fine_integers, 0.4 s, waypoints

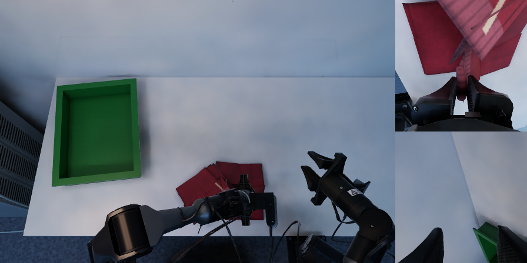R 219 -249 282, 77 33 -55, -63 25 -73, 37. L 160 -122 90, 20 -36 -91, 98 0 21, 11. Camera 7 42 1063, 36 -1 -93, -2 -100 0
21892,-24876,28218,-14678,16119,-3852,3692,16048,-12200,8953,19669,18938,-1540,1147

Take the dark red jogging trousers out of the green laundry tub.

21853,-24817,28238,-14731,16141,-3883,3564,15965,-11939,8568,19673,18928,-1532,3398
